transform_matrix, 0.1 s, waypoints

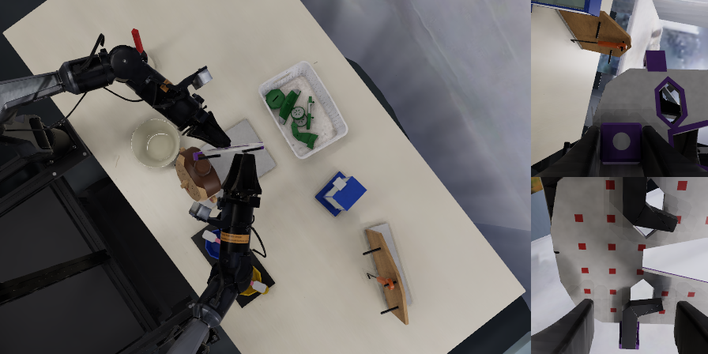R 357 -52 339, 68 73 6, 24 -29 93, 45. L 346 6 329, 26 -90 -35, 23 -29 93, 22. Camera 348 -131 1175, 3 3 -100, 80 -60 0
right matrix: -0.697 0.236 0.677 0.357 0.616 -0.288 0.734 -0.052 0.368 0.928 0.055 0.339; gripper: 0.045
left matrix: 0.938 0.229 0.258 0.346 0.320 -0.293 -0.901 0.006 -0.131 0.928 -0.348 0.329; gripper: 0.022

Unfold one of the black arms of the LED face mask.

right matrix: -0.694 0.223 0.684 0.364 0.624 -0.288 0.727 -0.046 0.359 0.931 0.061 0.344
left matrix: 0.940 0.229 0.253 0.347 0.314 -0.295 -0.902 0.007 -0.132 0.928 -0.349 0.329; gripper: 0.000
